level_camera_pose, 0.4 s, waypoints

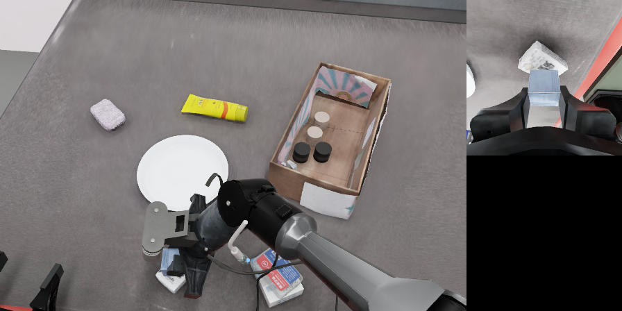R -101 636 246, -52 85 -1, 1 -1 -100, 37. L -312 579 220, 20 8 98, -98 -6 20, 86. Camera 704, 0 81 59, 100 0 0
R475659312448585499501499400037 L422645305520508598402494520086

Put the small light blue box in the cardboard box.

R480644315447585506489500401032
